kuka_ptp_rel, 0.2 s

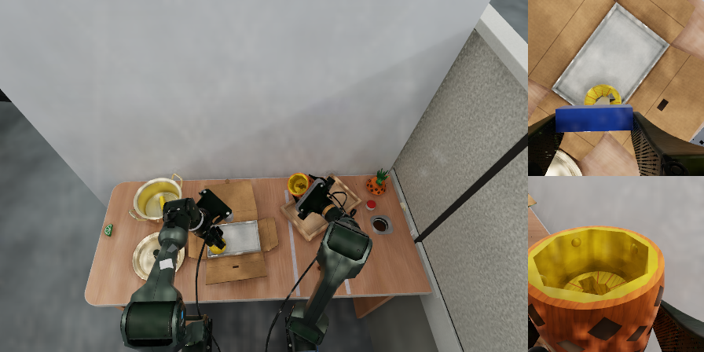R joints -30 111 -47 -70 -56 -6, 435 -191 104, 83 45 -34, 56 -62 55, 82. L joints -2 77 -53 -13 62 50, 258 108 147, 18 -20 -96, -72 -70 1, 56. Camera -122 -37 1001, 56 -2 -83, -3 -100 0

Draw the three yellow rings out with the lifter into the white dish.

R: GRIP(60.0)
L: PTP_REL {A1 0.16, A2 0.21, A3 1.30, A4 -0.22, A5 -1.47, A6 0.54}
L: GRIP(40.3)
